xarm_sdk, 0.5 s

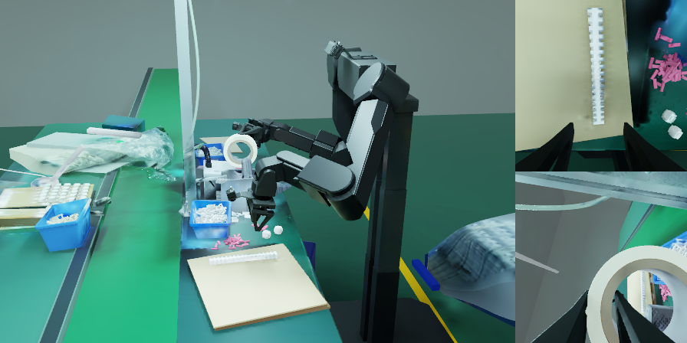R 368 -248 265, 66 75 5, 13 -5 -99, 26. L 361 222 141, 16 -7 -98, 8 -99 9, 50. Camera 527 1781 877, -10 -93 -34, -99 11 0
right.set_servo_cartesian([367.9, -247.8, 265.5, -87.1, -7.5, -42.0])
right.set_gripper_position(223)
left.set_servo_cartesian([361.0, 222.5, 141.4, 174.9, -9.1, 5.4])
left.set_gripper_position(425)

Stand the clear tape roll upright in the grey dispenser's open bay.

right.set_servo_cartesian([367.6, -257.9, 225.3, -87.7, -6.5, -41.8])
right.set_gripper_position(35)
left.set_servo_cartesian([361.0, 222.5, 141.3, 174.8, -9.1, 5.4])
left.set_gripper_position(427)
